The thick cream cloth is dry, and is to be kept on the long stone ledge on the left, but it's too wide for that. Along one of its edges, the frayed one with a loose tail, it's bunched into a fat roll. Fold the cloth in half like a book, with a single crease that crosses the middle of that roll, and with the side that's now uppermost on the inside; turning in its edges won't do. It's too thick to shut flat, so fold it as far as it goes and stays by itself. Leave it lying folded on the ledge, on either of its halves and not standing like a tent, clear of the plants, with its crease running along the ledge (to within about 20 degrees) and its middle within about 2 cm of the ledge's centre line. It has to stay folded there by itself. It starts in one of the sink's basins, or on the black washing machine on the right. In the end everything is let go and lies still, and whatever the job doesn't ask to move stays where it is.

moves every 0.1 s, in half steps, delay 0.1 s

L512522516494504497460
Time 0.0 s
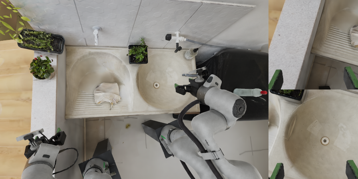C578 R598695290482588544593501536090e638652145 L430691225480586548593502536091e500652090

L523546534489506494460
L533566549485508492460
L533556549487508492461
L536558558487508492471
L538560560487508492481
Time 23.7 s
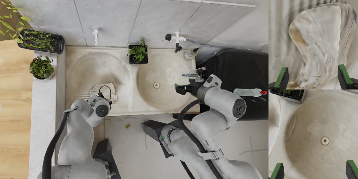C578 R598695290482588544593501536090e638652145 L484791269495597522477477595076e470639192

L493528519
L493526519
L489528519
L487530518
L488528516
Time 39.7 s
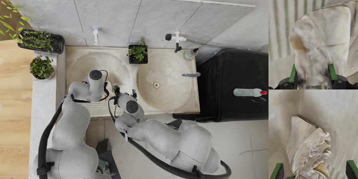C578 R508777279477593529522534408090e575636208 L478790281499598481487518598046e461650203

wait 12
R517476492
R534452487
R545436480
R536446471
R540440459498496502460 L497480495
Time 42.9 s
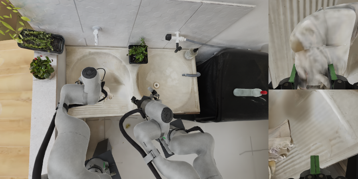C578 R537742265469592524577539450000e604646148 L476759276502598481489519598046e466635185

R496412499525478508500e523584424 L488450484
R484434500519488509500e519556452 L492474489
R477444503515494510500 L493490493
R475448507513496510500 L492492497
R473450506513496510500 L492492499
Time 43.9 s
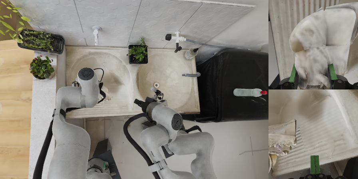C578 R537729264463588531582547466000e607660135 L474751274501598482490518598046e469632178

R499502504
R502504502
R502504502
R502506502
R500506500
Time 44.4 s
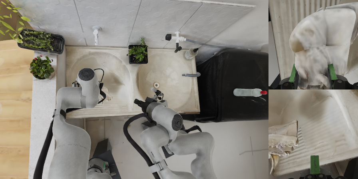C578 R537729264463587532581547466000e607661135 L474751273501598482490518598046e469631177

R500506500
R500506500
hold
hold
hold
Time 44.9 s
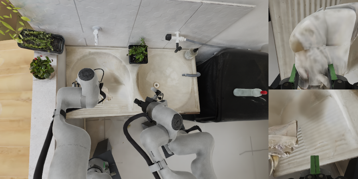C578 R537729264463587532581547465000e607660135 L474751273501598482490518598046e469631177

hold
hold
hold
hold
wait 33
L500500500500500500460
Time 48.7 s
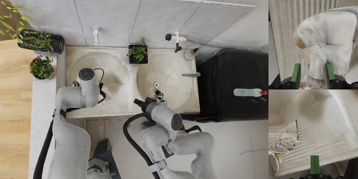C578 R537729264463587532581547465000e607660135 L474751274501598482490518598038e469631178

L500500500500500500466
L500500500500500500473
L500502500500500500480
L500502500500500500486
L500502500500500500492
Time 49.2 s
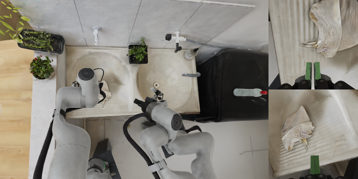C578 R537729264463587532581547465000e607660135 L474751274501598483490517598004e469631177

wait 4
L485476494
L469450488
Re470534484 L460432484
Re461546478 L451414475
R501496504 L448404468
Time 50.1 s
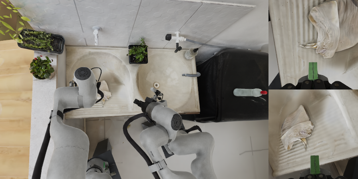C578 R537730264463588531581546465000e606661135 L470747274502599483490517598000e469631176

R501492508 L452408465
R497492508e451558477 L453408463
R493494503e448558480 L453408463
R495498503 L456414465
R501498506 L456414465
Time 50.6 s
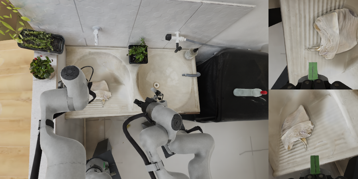C578 R537730264463588531581547464000e600669131 L461732271501599484490516598000e471628168

Re461552488 L454412465
R497500495e463552489 L458418466
L456414465
L454412465
Re473542494 L458418468
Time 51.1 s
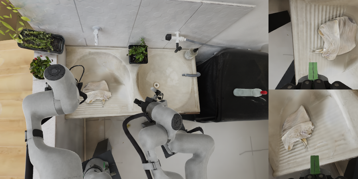C578 R537729265463587532581547465000e594678129 L452718268501599484490516598000e473627163

Re474536496 L452418467
L448420466
L454432469496500497500
R475488490500496502500 L448438468
R447476478497492504500 L442442469
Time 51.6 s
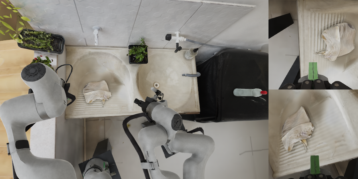C578 R537729265463587532581547465000e590684128 L442705265501599484489516598000e473626160

R441474475497490506500e494504501 L448452470
R430468470497490506500e494502501 L440456469
R428466469497492508500 L432460468
R437468475497494506500 L437466471498502500500
R431466472497494508500 L425474471
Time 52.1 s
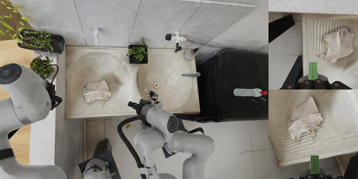C578 R526724260459586529582549472000e589685128 L431697261503599485489515598000e471626159

R426464469495494507500 L417480470
R433470472495496507500 L427486473
R430468470493496507500e489488508 L421492475
R426468469493494507500e486484510 L417496476496502501500
R433470472493496505500 L424498477
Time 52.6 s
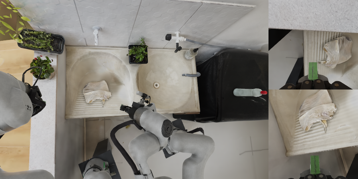C578 R514718255454585527582552477000e589685128 L418695258503599487489513598000e469626159

R427468471493496505500 L421502475
R422464469493494507500 L417506472498502502500
R429468472493496507500 L429506474
R424468469491494507500 L438514467507504505500
R420468468491492509500 L447522462515504506500
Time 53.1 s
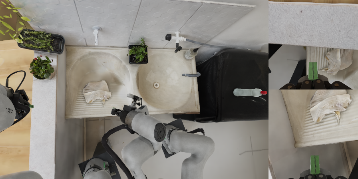C578 R502712250450583525582554482000e586685129 L404696254504599487489513598000e466627160

R427472471491494509500e486470516 L463524462517502507500
R421472471489494508500e481470520 L480534443523502505500
R415474470489492507500 L492540430528502504500
R427478473491494507500 L501536434526502504500
R419478474491492509500 L505542426528500504500
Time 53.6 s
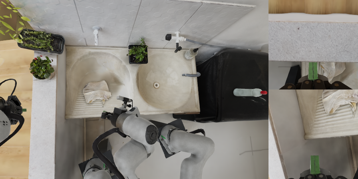C578 R489708246446582521581557487000e582683131 L395701249501600499490501599000e468626155

R413480473488492510500 L506546426532500505500
R423482475489492508500 L509542437528502504500
R416484478489490508500 L509548435534502505500e571504425
R410484479490490511500 L509550437538502505500e571508425
R420484480490490511500 L510544445534500505500
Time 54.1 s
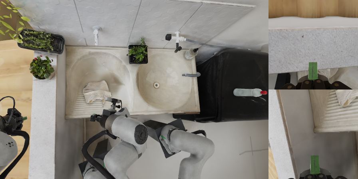C578 R475706243442580516580559491000e577682135 L393709240500598518490482598000e476625143

R414488482492490511500 L508548441536500505500
R408488483492488513500 L508550443539500508500
R415490484494488511500e487446535 L509544451533502507500
R411490483494486511500e484444538 L513548453533502507500
R406488480494486513500 L516548462534502505500
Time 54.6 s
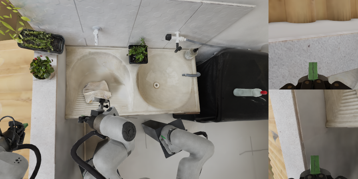C578 R461707241438578511578563494000e571680139 L390718231497592540489460591000e482626135

R416486480492486513500 L516540474530502504500
R412486481492486513500 L516544476530502504500
R414486482492486513500 L515540482527504506500
R416484482494486513500 L514538484525504506500
R438484483495490509500 L516526490520504505500
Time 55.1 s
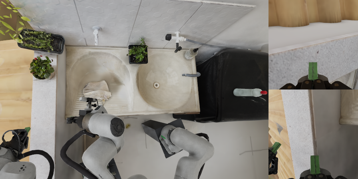C578 R446708239434575505575567499000e566678145 L389727226495583556490444582000e481627128

R446482482495492509500e496458530 L515520492518504503500
R452480481495492509500e500458526 L515514496516504502500
R455480477495492509500 L512512498516502502500
R459480478495492509500 L512510498514502504500
R464482481495494507500 L512508500512502504500
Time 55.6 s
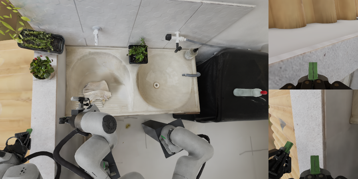C578 R438709239432573502573568501000e562677149 L389732223494577563491437577000e477627125

R468482483495494507500 L514506500510504503500
R470484484495494507500 L514504500510504501500
R470484484495494507500 L512504502510504501500
R470482484495496507500 L512504502510502501500
R476482482495496507500 L512502504508502503500
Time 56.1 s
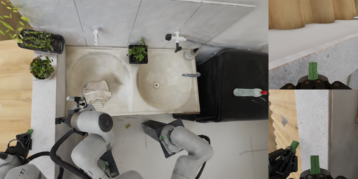C578 R434709238431572500572569503000e560677151 L389734222494574567491433574000e475628124

R482482483497496506500 L512498504506502503500
R488482482497498506500 L513496506
R490482482495498505500 L511494506
R492482483495498505500 L511494506
R492482483495498505500 L512494504
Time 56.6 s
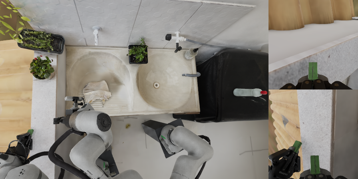C578 R432709238430571500571570503000e559676152 L389735222493573568491432573000e474628123

R494484483495498505500 L512494504
R498488486 L508494501
R504494488 L506496501
R505500493
R506504499
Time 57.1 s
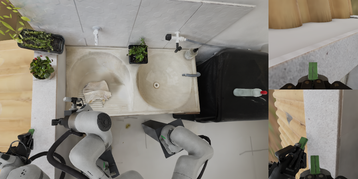C578 R430706236428569497569572502000e560673153 L390734223494572569493431572000e475628121

R508508503
R509508505
R507506505
R506504503
R504502503
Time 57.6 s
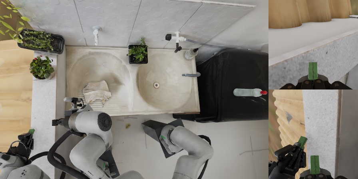C578 R431707236428569497569572502000e561672153 L391734223493572569493430572000e475629121

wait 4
R503502507500502498500e498506500
R509516520499508494500e495502503
R520534541493516489500e490498511
R533558563488526484500e487494520
R544582585481536479500e481488534
